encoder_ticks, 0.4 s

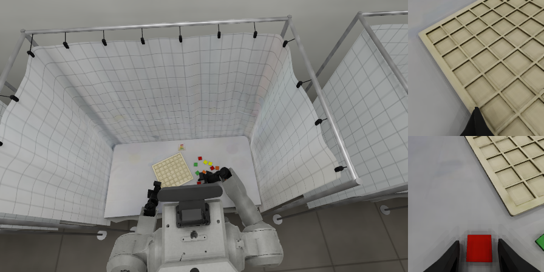R joints 10 -20 19 101 19 -12 74, 359 -24 13, -8 78 -61, 100 3 -9, 38. L joints -39 14 -1 -118 0 26 7, 357 239 19, 77 -13 -62, -25 -96 -11, 0. Camera 37 -30 1355, 44 -3 -90, -7 -100 0
2158,1817,2264,3197,2268,1911,2886,38,1609,2205,2039,706,2043,2346,2127,0

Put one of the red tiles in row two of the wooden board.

2159,1821,2264,3190,2267,1912,2880,16,1609,2205,2039,706,2043,2346,2127,0
